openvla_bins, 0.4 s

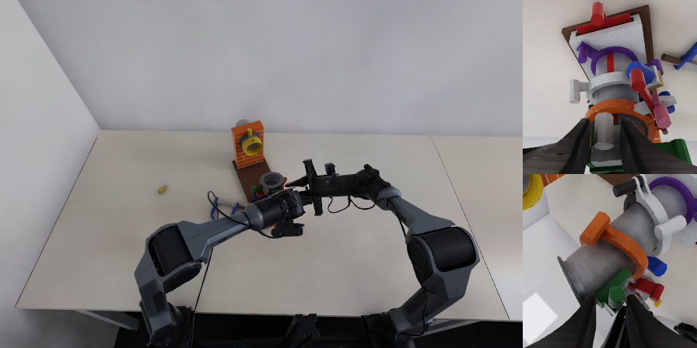R 88 45 866, -83 9 54, 24 95 20, 22. L 50 80 860, -4 6 100, -100 4 -4, 21. Camera 929, 0 -57 -82

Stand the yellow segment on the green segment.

146 126 114 151 128 117 69 119 130 103 130 127 103 54
